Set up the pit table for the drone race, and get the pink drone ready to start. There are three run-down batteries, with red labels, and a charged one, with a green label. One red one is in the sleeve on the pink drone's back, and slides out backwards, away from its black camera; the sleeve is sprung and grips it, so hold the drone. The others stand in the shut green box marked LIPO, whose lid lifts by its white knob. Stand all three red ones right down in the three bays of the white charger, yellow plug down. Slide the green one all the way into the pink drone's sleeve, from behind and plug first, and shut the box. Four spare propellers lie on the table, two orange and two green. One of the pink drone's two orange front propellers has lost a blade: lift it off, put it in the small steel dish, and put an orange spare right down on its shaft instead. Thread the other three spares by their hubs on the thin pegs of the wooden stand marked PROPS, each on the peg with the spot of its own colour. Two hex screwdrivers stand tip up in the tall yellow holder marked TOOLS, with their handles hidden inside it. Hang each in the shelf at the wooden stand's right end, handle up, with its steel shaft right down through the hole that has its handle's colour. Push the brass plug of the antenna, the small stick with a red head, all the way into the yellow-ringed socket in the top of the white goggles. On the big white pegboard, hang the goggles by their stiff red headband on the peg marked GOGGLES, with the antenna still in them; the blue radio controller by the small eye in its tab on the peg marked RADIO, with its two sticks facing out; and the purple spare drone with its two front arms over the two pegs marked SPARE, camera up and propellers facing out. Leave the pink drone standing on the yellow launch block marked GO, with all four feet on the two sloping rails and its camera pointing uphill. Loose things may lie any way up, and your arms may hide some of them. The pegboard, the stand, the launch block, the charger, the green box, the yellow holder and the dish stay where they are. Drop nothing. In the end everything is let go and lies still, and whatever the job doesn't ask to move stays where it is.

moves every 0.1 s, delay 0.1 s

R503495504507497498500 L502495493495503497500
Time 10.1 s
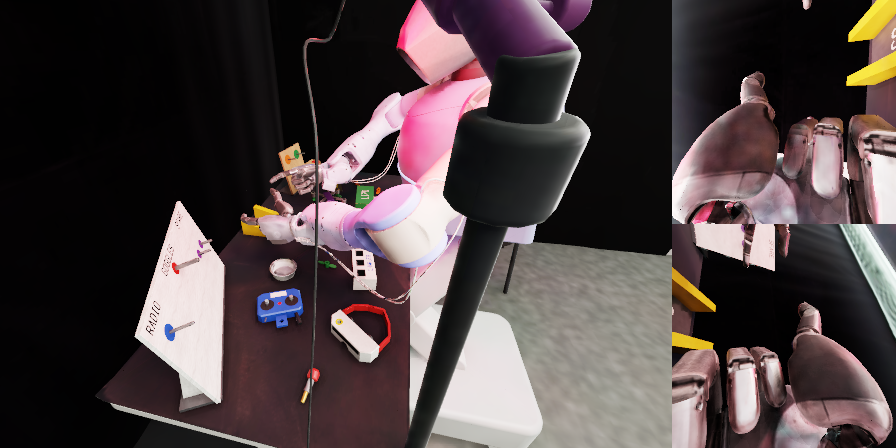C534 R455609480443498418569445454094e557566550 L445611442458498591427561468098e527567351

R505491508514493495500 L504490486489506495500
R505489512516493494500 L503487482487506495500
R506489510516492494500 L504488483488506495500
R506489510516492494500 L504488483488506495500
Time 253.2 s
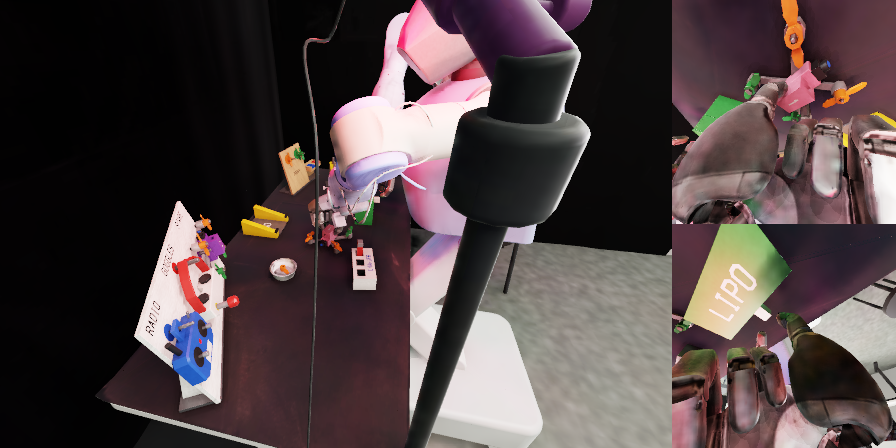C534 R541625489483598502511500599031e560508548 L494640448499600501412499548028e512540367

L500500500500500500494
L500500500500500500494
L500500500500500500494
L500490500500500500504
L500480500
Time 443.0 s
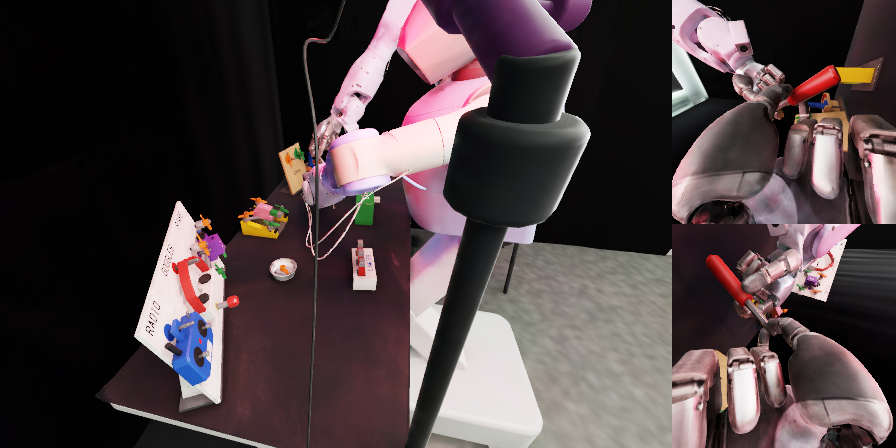C534 R483598510482563424547437438006e554492528 L491608505553495584439567543019e511558391

L500500500500500500494
L500500500500500500504
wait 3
R500500501499500500514
R500500501499500500509
R500500500500500500517
R500500500500500500513
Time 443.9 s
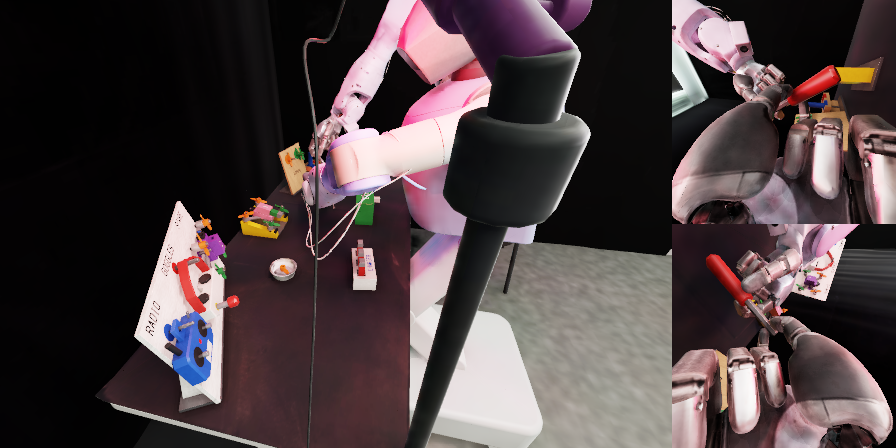C534 R483598511483562424547437438017e554493528 L491608505553495584439567543019e511558391

R500500500500500500507
hold
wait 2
R501496505
R502493509499501499500
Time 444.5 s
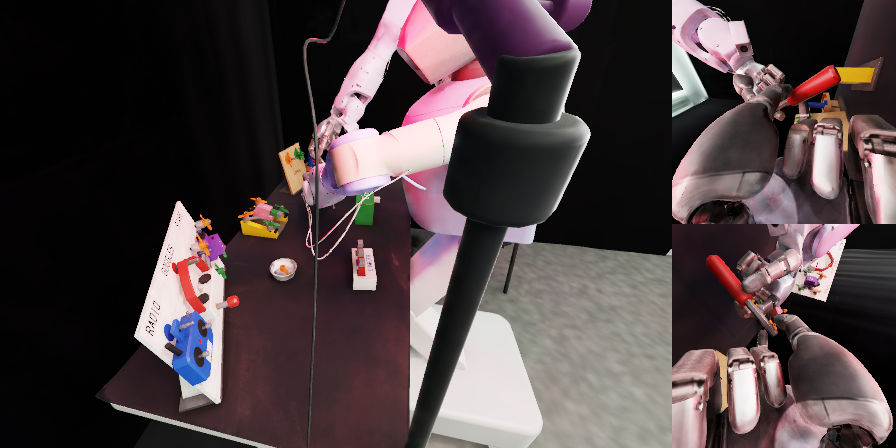C534 R483597512482562424546437438023e555492528 L491608505553495584439567543019e511558391

R503492511
R503491511
R502493509500501499500
R502495508496507496500
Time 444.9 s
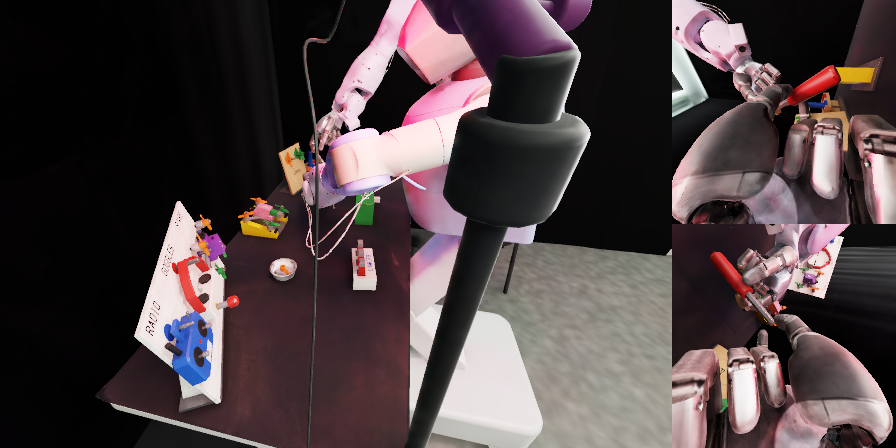C534 R484594516481561423543435437023e558490529 L491608505553495584439567543019e511558391

R502495509492513493500
R502497506491513493505e502497498 L496497499503496494500
R502500503492511493505e498498495 L492494498506491488500
R502501502493511493500 L490494498506490486500
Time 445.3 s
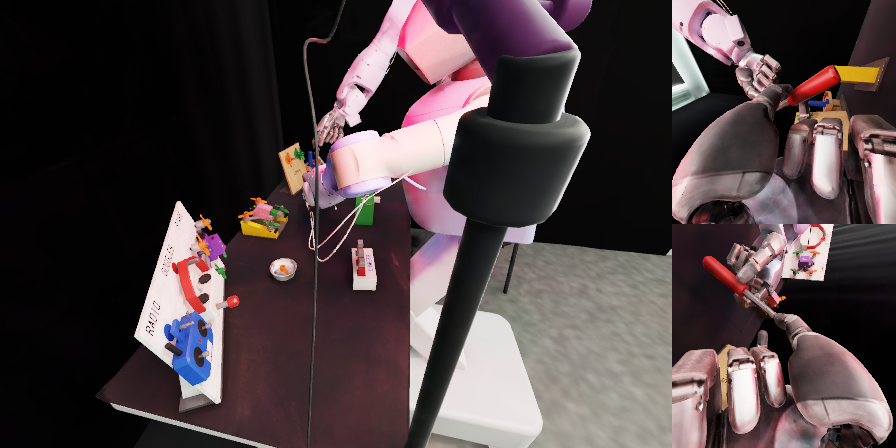C534 R485593519472554421524424440026e559490530 L489607505545484588444572542019e512561389

R502501502492511494500 L490493498506490487500
R502501501491510494500 L490493497506490487500
R503501500490510494500 L490493497506490486500
R503500500490510495505 L490493498506489486500
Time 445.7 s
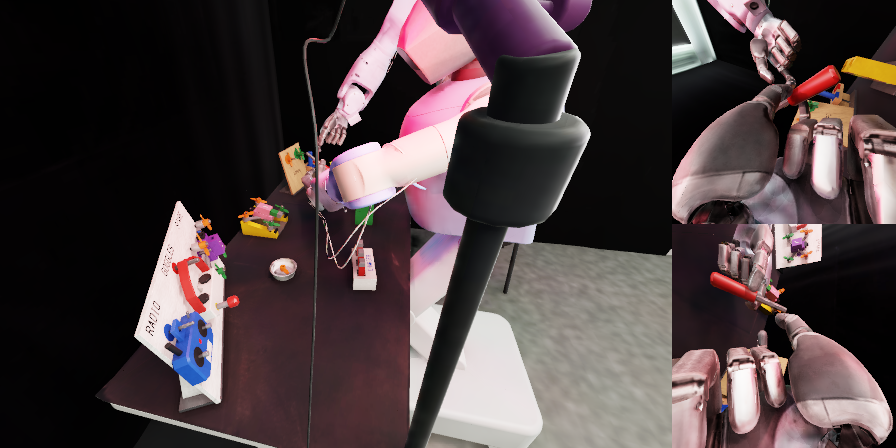C534 R485593519465547419509416447027e560490531 L485604504529470591452578541019e513564387

R504500500490510496505e500500500 L491493498506489487500
R504501499489510496500e499501500 L491493498506490487500
R505502498489509496500 L490493498506490486500
R506502498488509497500 L490493497506490486500
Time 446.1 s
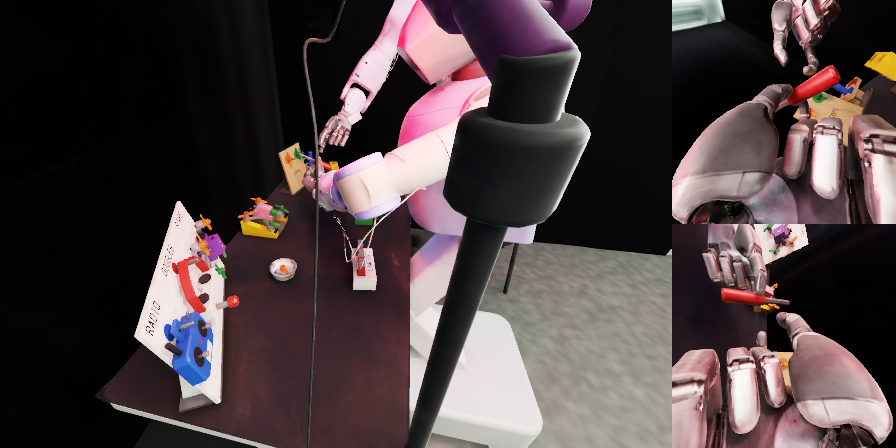C534 R487593519455537418497408461031e561491533 L480601503507458591463583541019e515568384

R506501498487509498500 L490493497506490487500
R505501497488508498505 L491493498506490487500
R503501496489508498505e498502501 L492494498506490487500e509515497
R502500497493505498500e495500495 L494496498504494492500e507512498
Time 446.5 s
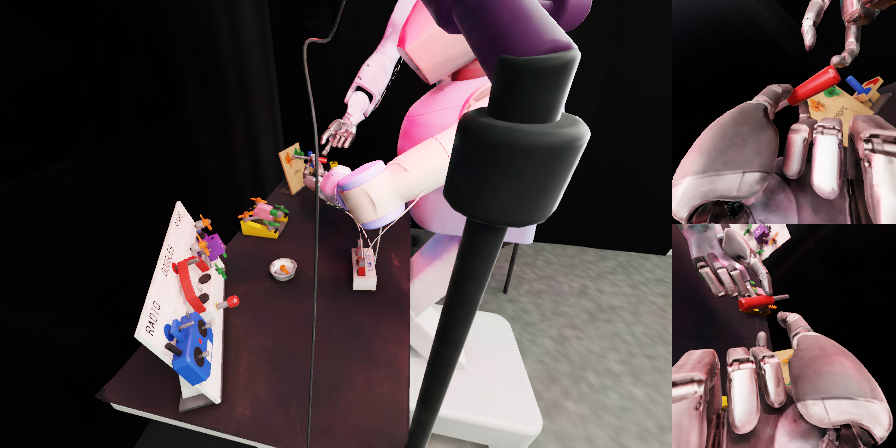C534 R489594518445523420490403479034e563493537 L477598502484451586473586544019e518572383

R501501497494504498500 L495497498503495493500
R500501496492506499500 L493496499504493491500
R501501495492506499500 L494496499504493492500
R500500495493505499500 L495495499503494493500
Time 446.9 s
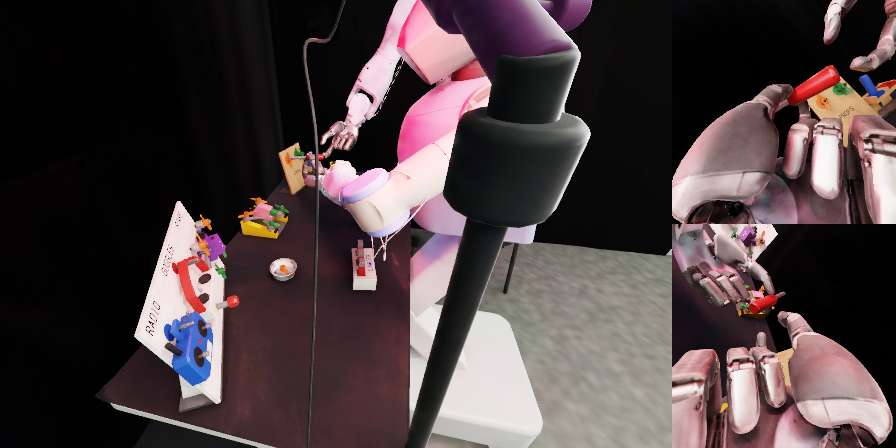C534 R489594517439516422487401489035e562494538 L474597502471449581479586546019e520576383

R499500495494505499500e495500496 L495496499503495493500
R499500496494505499500e494500495 L496496500503495493500e508512501
R499500496495504499500 L496497499503495494500e509513501
R499500497497502499500 L498499500502498496500
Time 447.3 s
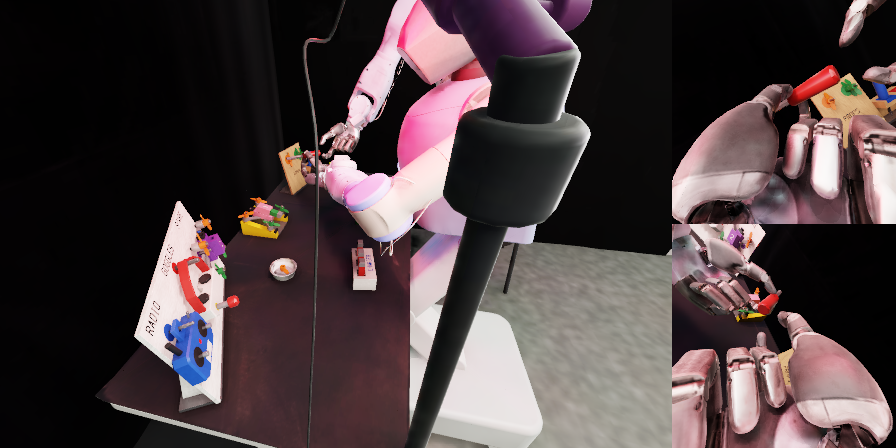C534 R488594515434511426485401499035e561495538 L472595501459449576484586549019e522579383

R499501497497502499500
R499501497496504499500
R499501497496504499500e496500496
R498500497496503499500e494500495 Le505506500
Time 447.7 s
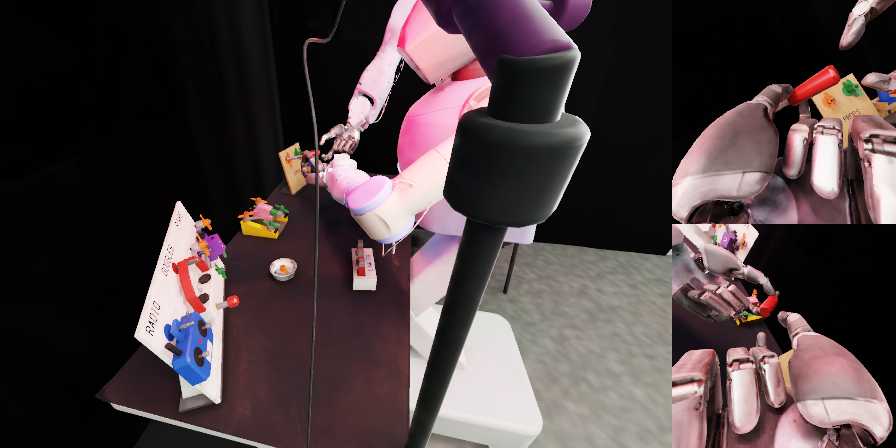C534 R488594514431508428484401505035e561495538 L472595501459450576485586549019e523581383

R498500496496503499500 Le506507500
R499500496497503499500
R499501497497503499500
R498500497497503499500
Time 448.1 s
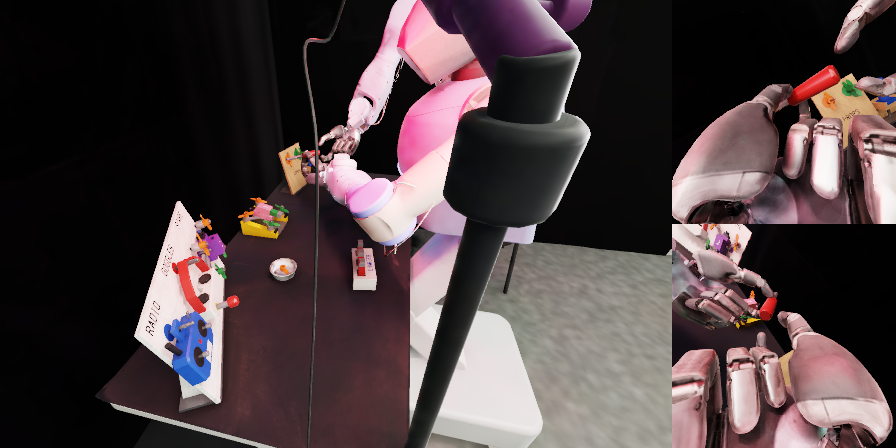C534 R487594512427505431483402511035e560496538 L472595501459450576485586549019e524582383

R498500497497503499500
R498501497496503500500
R499501497496503499500e495501497 Le505506500
R499500496496503499500e495499495 Le506507500
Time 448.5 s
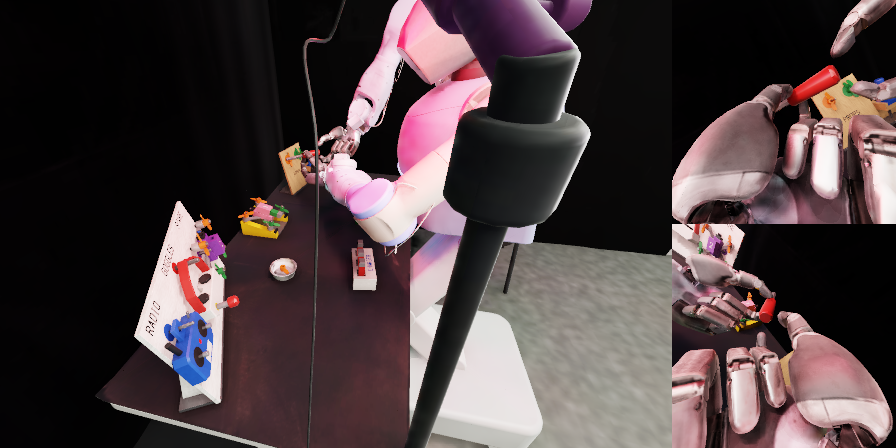C534 R486594511424502435482403518035e560496538 L472595501459450576485586549019e524583383

R499500497
hold
hold
hold
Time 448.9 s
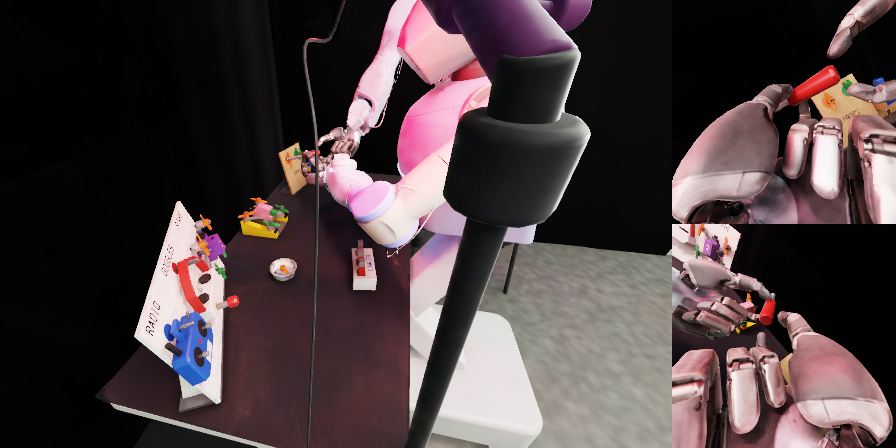C534 R486594511423502436482403519035e559496538 L472595501459450576485586549019e525584383

hold
hold
hold
hold
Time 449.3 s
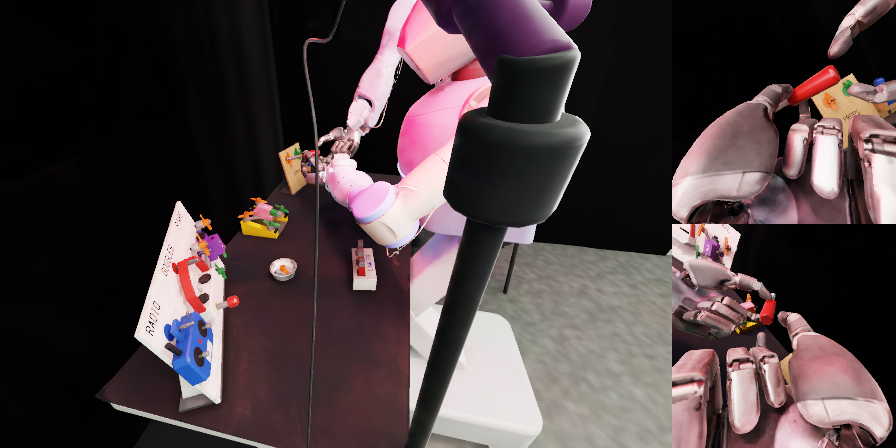C534 R486594511423501436482403519035e558496537 L472595501459450576485586549019e525584383

R497500497502501501500
R495500495503501502500
R495500495503501502500
R496500496503501501500
R496501497503500501500
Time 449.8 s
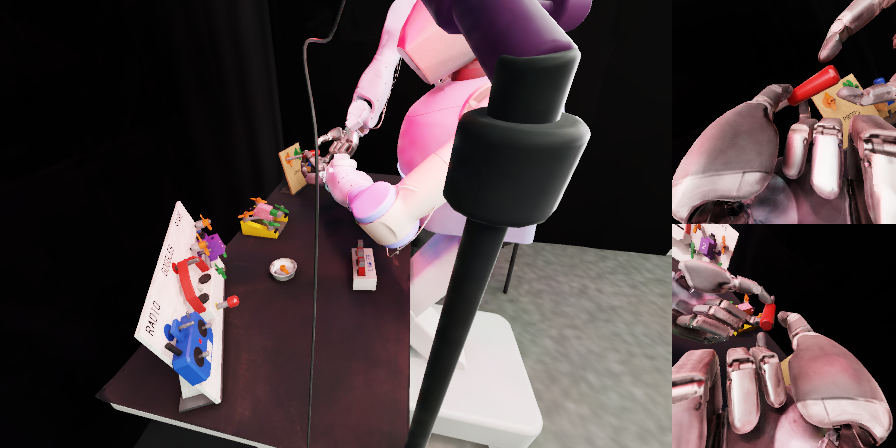C534 R484594508422502437485402516035e557496536 L472595501459450576485586549019e525584383

R496501497503500501500
R497500497
R498500498502500501500
R498501498e495499493
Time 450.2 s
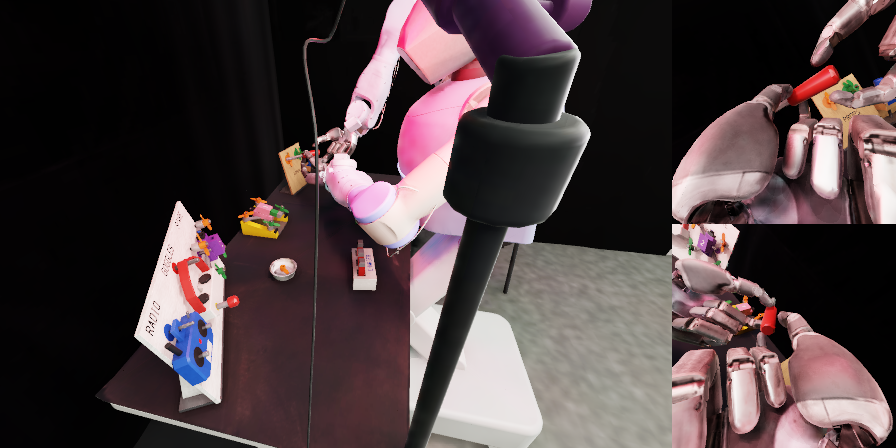C534 R482594507422502437487402512035e556496534 L472595501459450576485586549019e525584383

R497501498e495499493
R497500498
R497500497
R497500498
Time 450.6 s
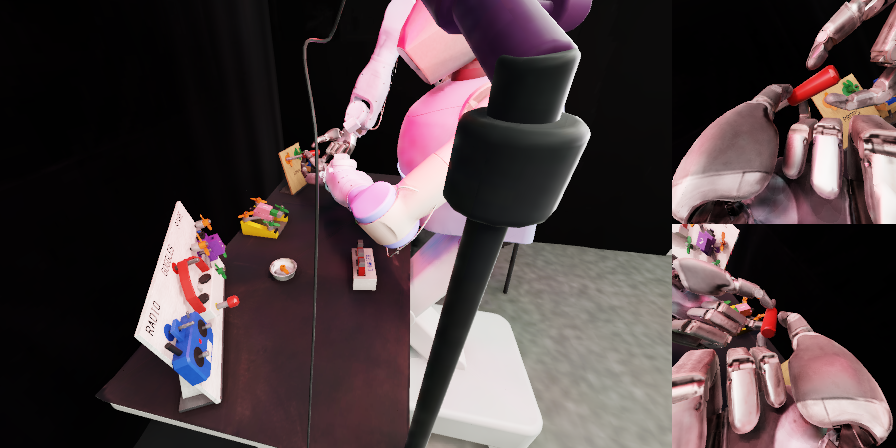C534 R481594506423502437487402512035e554496533 L472595501459450576485586549019e525584383

R498501498
R498501498
R497501498
R497501498
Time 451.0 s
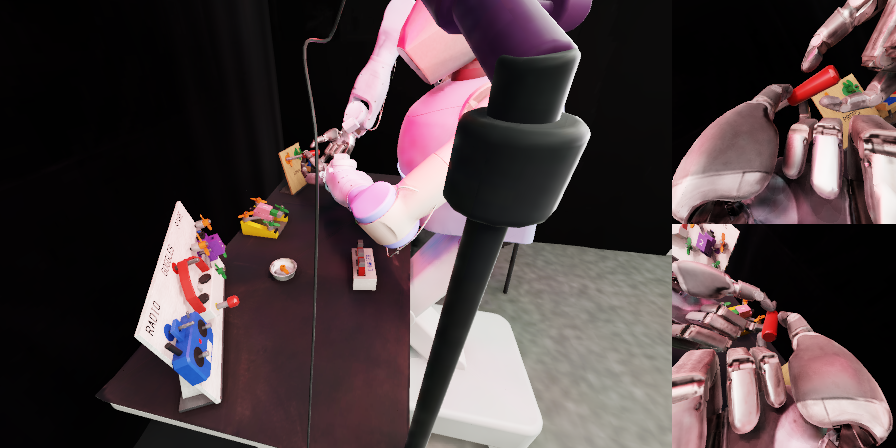C534 R480594505423502437487402512035e554496532 L472595501459450576485586549019e525584383

R497501498
R499500500501501500488
R500500501501501500488
R500501500501500500495
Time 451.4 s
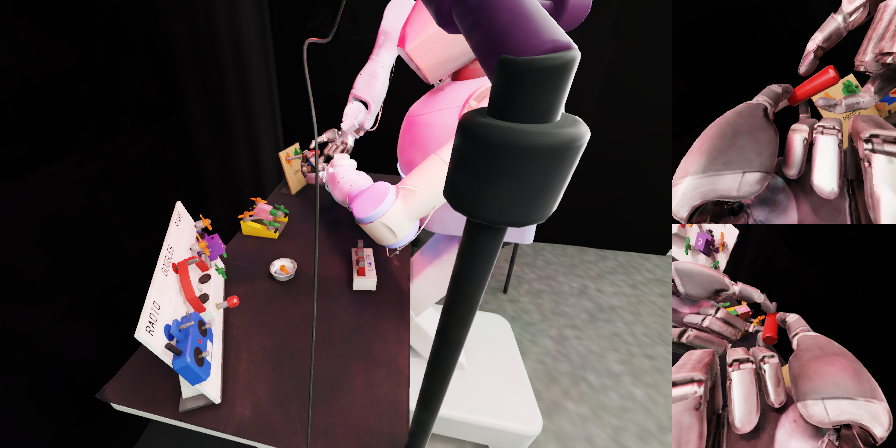C534 R479594505422502437488402512024e553496532 L472595501459450576485586549019e525584383

hold
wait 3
R500500500500500500486
R500500500500500500486
R500500500500500500495
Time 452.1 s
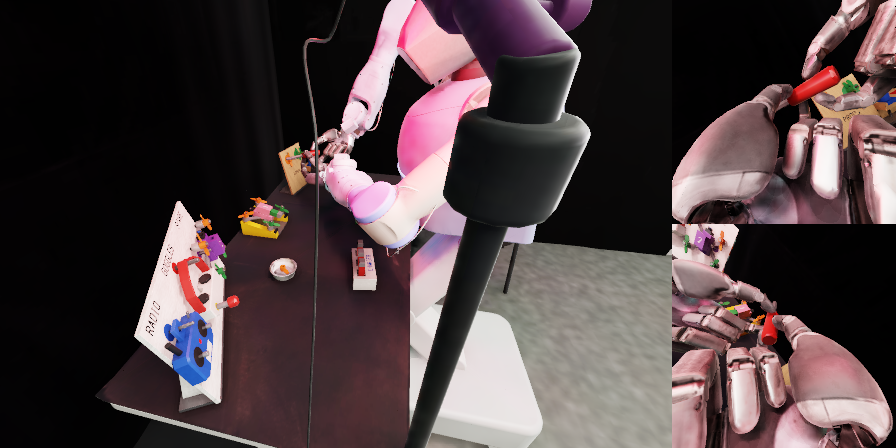C534 R479594505422503437488401511018e553496532 L472595501459450576485586549019e525584383

R500500500500500500495
R500500500500500500495
R500500500500500500505
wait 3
L500500500500500500514
L501500499500500500507
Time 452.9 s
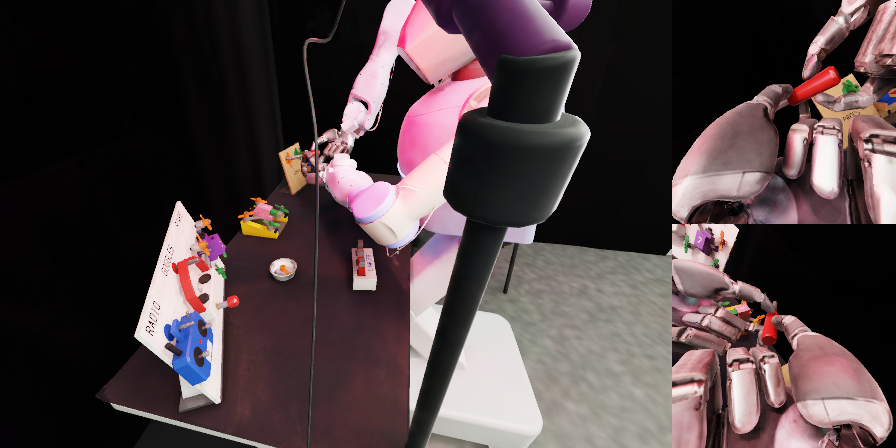C534 R479594505422503437488401511018e553496532 L472595501459450576485586549022e525584383

L501500499500500500514
L500500500500499500512
L500500500500499500507
hold
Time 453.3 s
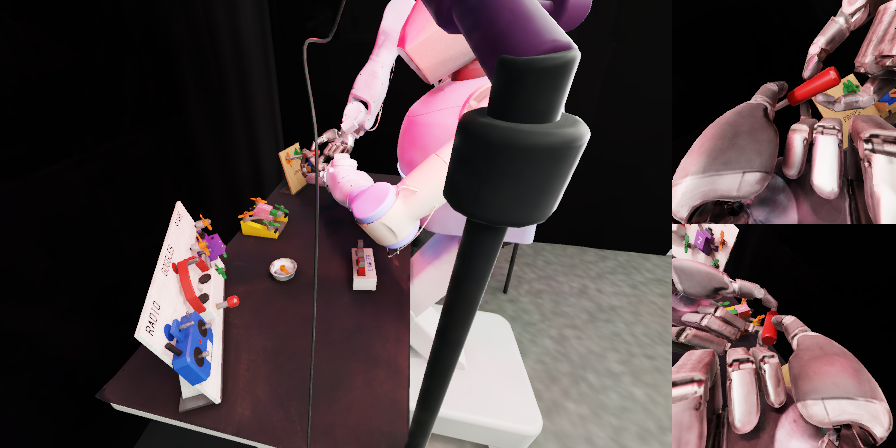C534 R479594505422503437488401511018e553496532 L472595501458450576485586549033e526584383

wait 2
L502503495
L505506491
L505508489
L505507490
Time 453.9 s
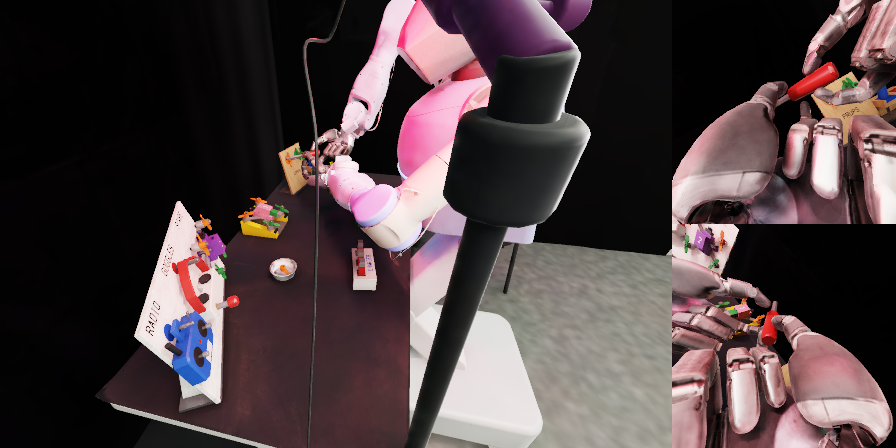C534 R479594505422503437488401511017e553496531 L473597498458450576485586549033e527585381

R500501506503496499500 L504506491
R500501512507491498500 L504505492
R500501512508491499500 L504504493
R500501512508491499500 L503502495e507507495
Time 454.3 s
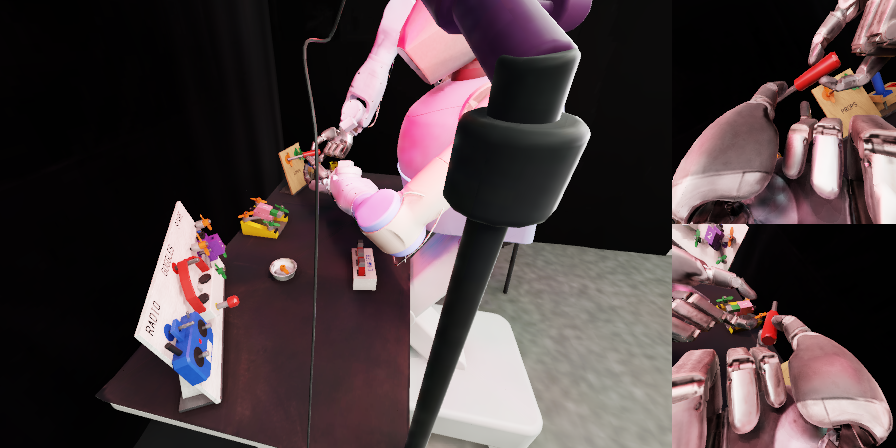C534 R479595509430511429485401500017e553495530 L475599494458450576485586549033e528586377

R500501513508490499500 L501501497e507507497
R499500512507492499500
R499501512507492499500 L501500499
R500501513508490499500
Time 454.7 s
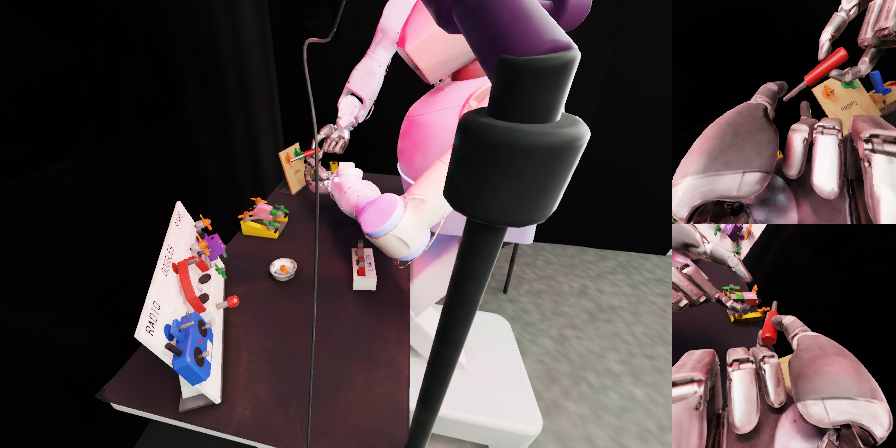C534 R479595515441521422484402486017e552495528 L476599494458449576485586549033e530587376

R500501512507491499500 L501500499
R500501511507491499500 L501500498
R500502512508490499500 L501501498
R500502513508491499500
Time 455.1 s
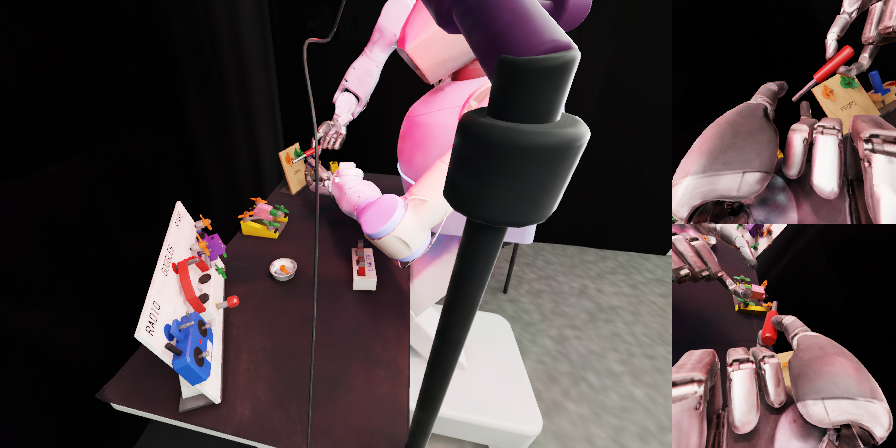C534 R479596520452531418485405473017e550495526 L476600493458450576485586549033e530588376

R500502513508491499500 L501500499e505505499
R500501513508490498500 L501500498e506505498
R500501512508490498500
R500501512508490499500 L501500499
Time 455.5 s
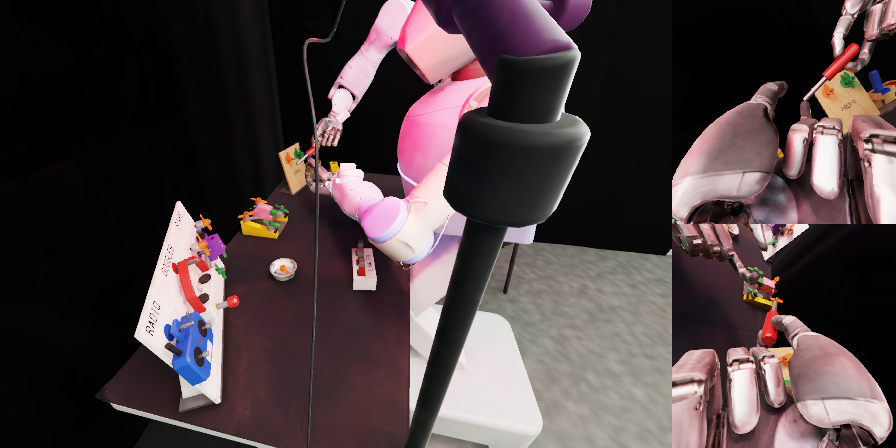C534 R479597525464541416488409461017e548496525 L476600493458449575485586549033e531588375

R500502513508490499500 L501500499
R500502513508491499500 L501500498
R500502513508490499500
R500501513508490499500 L501500499
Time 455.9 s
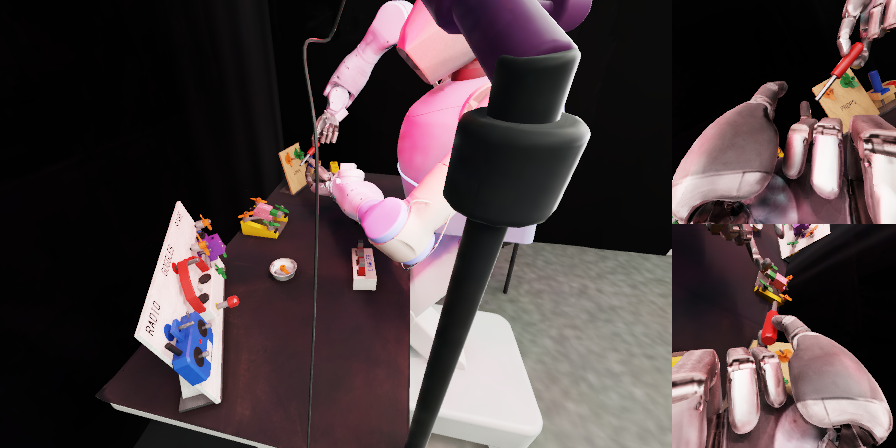C534 R479597531477552418493415448017e546498523 L477600492458450576485586549033e531588375

R500501512508491498500 L501500499
R500501512508490498500 L500501498
R500502513508490499500 L500501498
R500502512508491499500 L501500499e505504499
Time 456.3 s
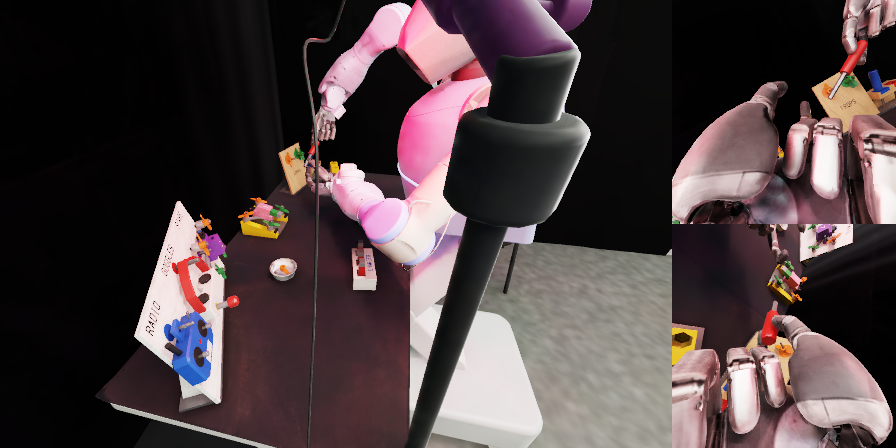C534 R479598536490563423500422437017e544500521 L477600491458450576485586549033e532589374

R500501512508490499500 L501499499e506505499
R499501513508490499500 L502500499
R500502513508491499500 L501500499
R500502512508491498500 L501501498
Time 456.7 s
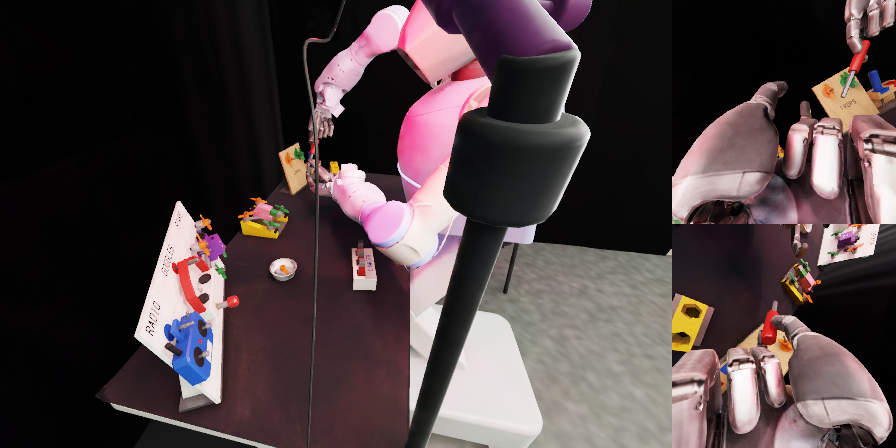C534 R479599542501572431508431428017e542502520 L477600491458450576485586549033e533590374

R500501513508490498500
R500501512507490499500 L501500499
R500502512508491499500 L501500499
R500502513508491499500e500503503 L501500498
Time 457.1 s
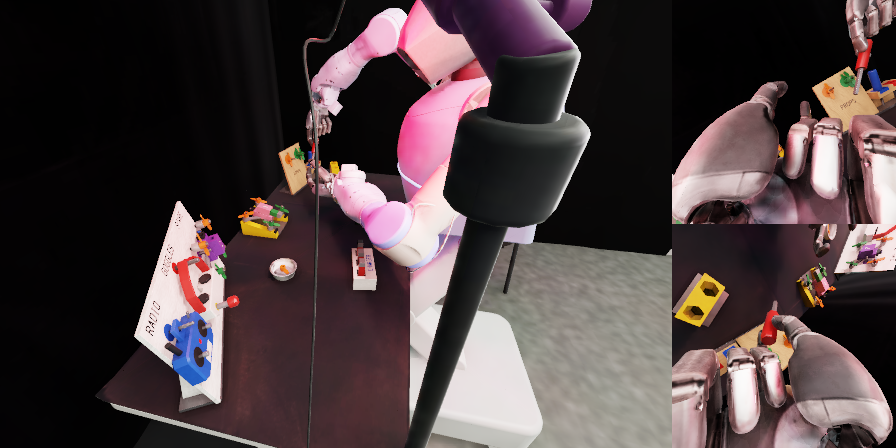C534 R479600547513580441518440422017e540504520 L478600490458450576485586549033e533590373

R499501513508491499500e500502505
R499501513508491499500 L501500499
R499502513508491499500 L501500499
R499502513508492499500 L501500498
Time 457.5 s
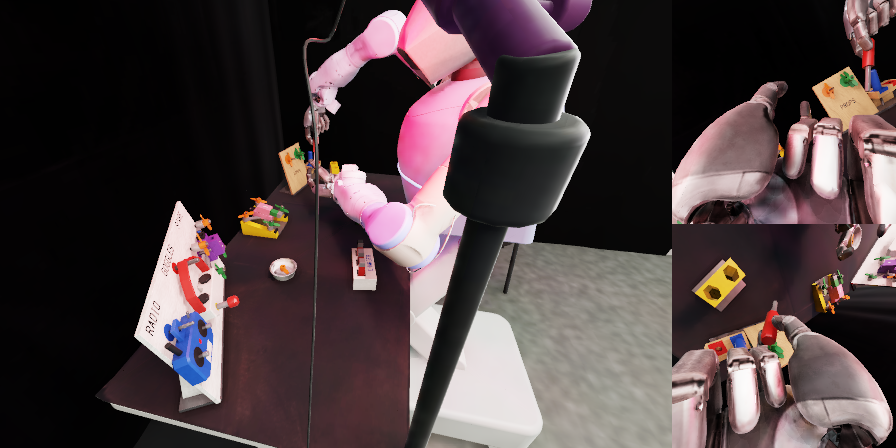C534 R479600553522586454528449419017e539505519 L478600490458450576485586549033e534590372

R499502512508492500500 L501500498
R499502513509491500500 L501501498
R499502513508492499500
R499502513508493500500e501501503 L501500499
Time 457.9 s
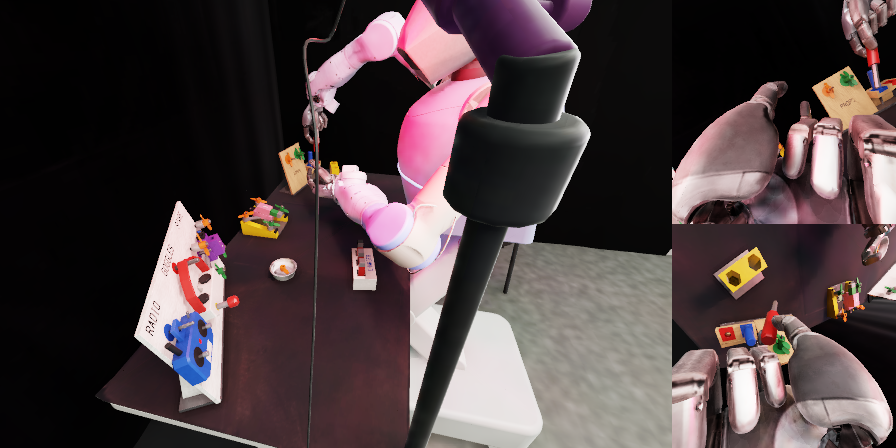C534 R479601559528591470539460417017e538506519 L478600489458450576485586549034e534590372

R499502513508493500500e502499504 L501500499
R499502513508493500500 L501500498
R499502509506495500500 Le505504499
R499502510506496501500 Le505504499
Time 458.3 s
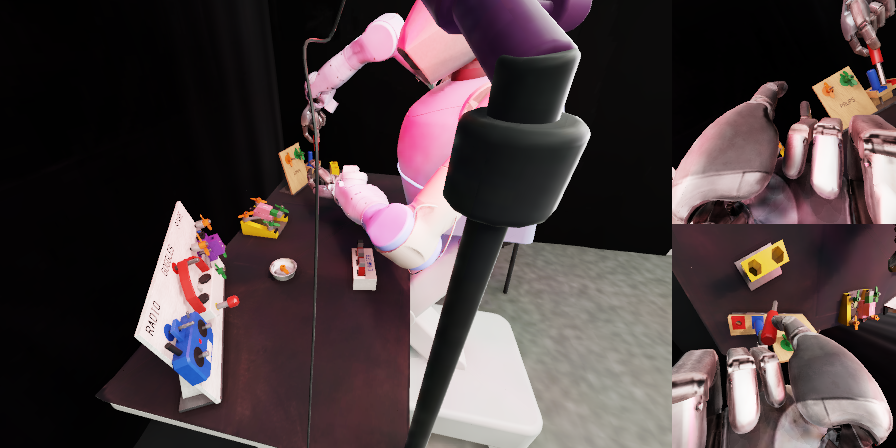C534 R478602564530594482546469417017e538507518 L479600488458450576484586549034e534590371

R498502512507495502500 L501500499
R499502512507496501500
R499502511507496501500 L501501499
R499502508505497501500e503499505
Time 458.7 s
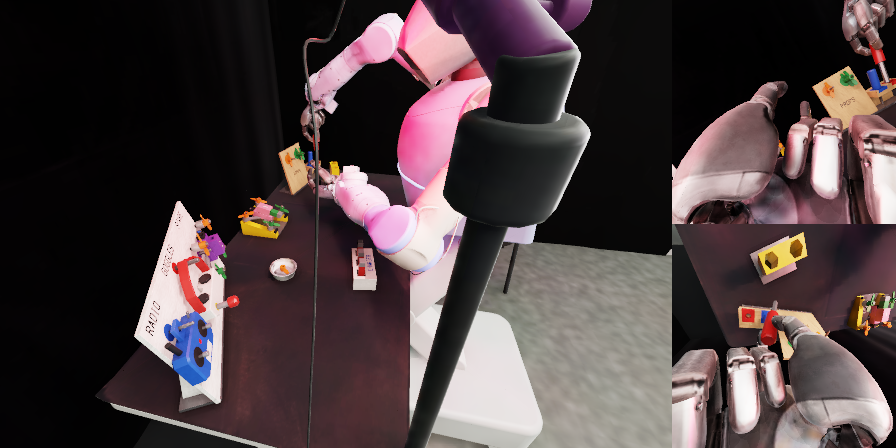C534 R478603569529596494552479417017e537507518 L479600488458450576485586549034e535591371

R499502506504498501500e504498507 L501500499
R499501508505499502500 L501500498
R498501507504499502500
R498501507504499502500
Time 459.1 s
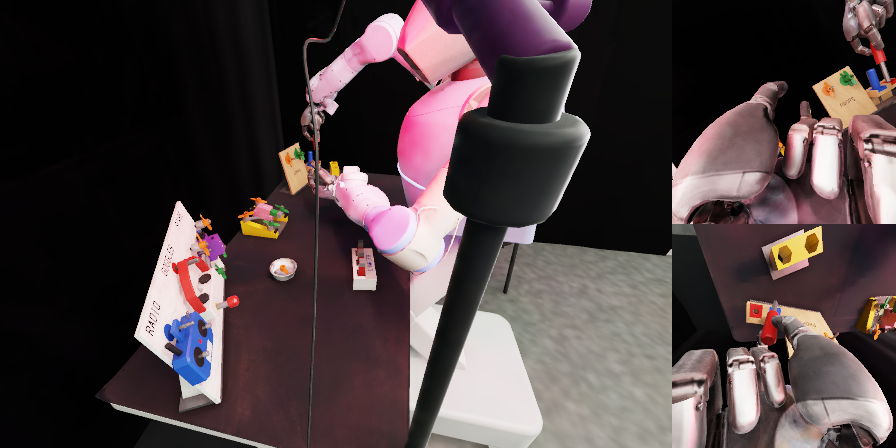C534 R477604572526596500554485417017e537507519 L479601488458450576485586549034e535591371

R499502507504499501500
R500502506503499501500 L500499499
R499501505503499501500 L500500499
R499501504503499501500 L500500499
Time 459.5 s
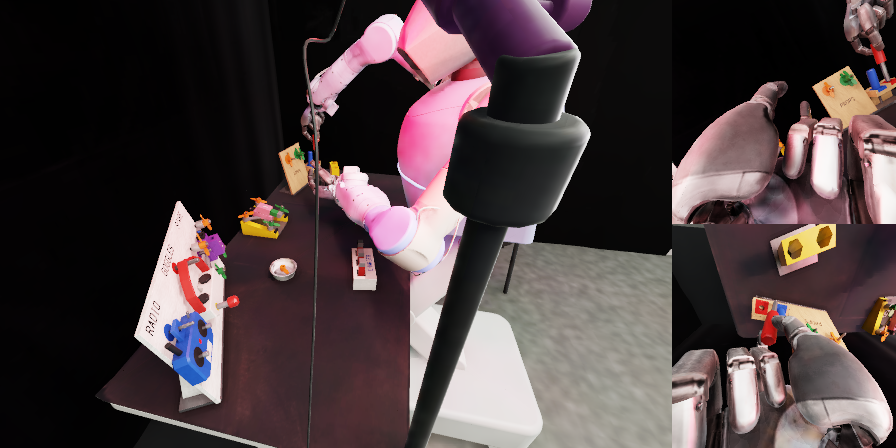C534 R477604574525597504555489417017e537507519 L479600488458450576485586549034e536591370

R499501504e503499506
R500501505502500501500e503499507 L501500499
R500500504
R499500503502499501500
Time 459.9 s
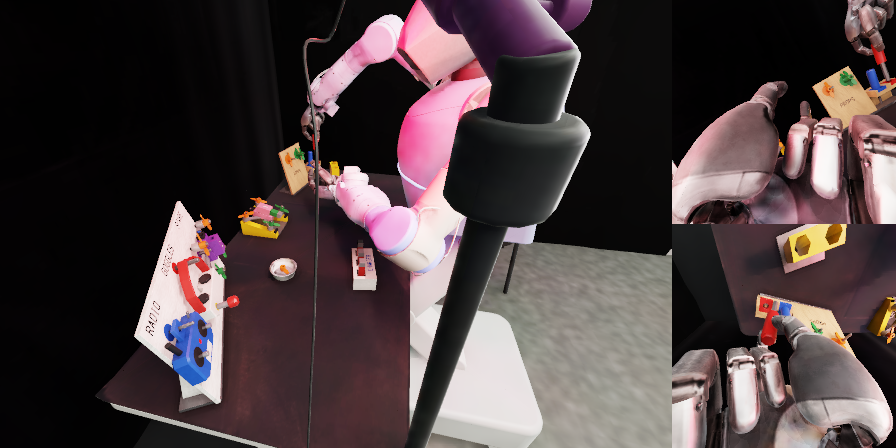C534 R477605576524597507556492417017e538508520 L479600487458450576485586549034e536591370

R499500503503499501500
R499501504
R499501504502500501500 L500500499
R500501504503499501500
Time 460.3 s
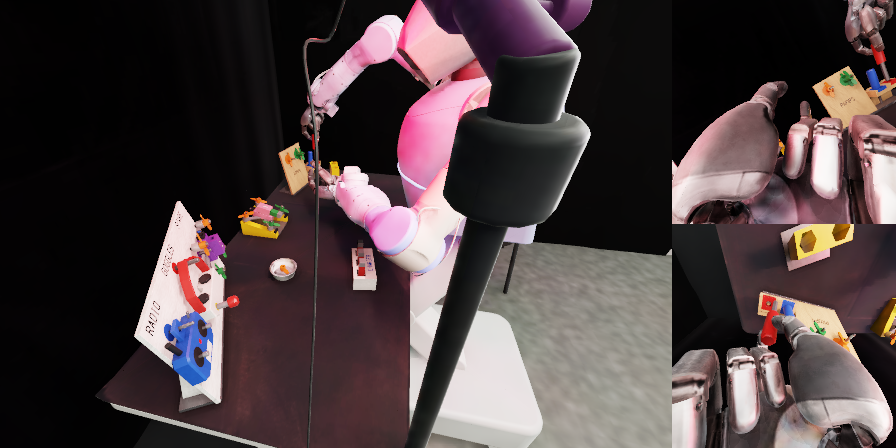C534 R476605577522597511557496418017e538508520 L479600487458450576485586549034e536591370

R500501504
R499501504502500501500e502500505 L501500499
R499500503e503499505
hold
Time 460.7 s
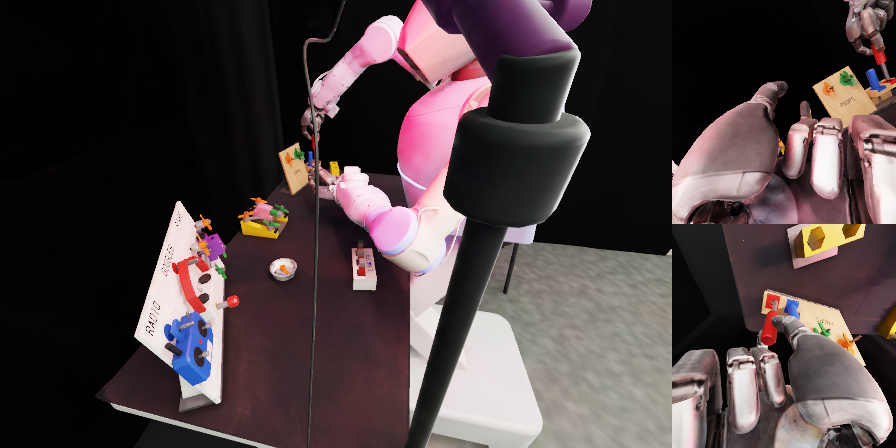C534 R476605578521597513557499418017e538508521 L480600487458450576485586549034e536591370

hold
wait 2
R501501501501500500500
R501503502502500500500
R501503501
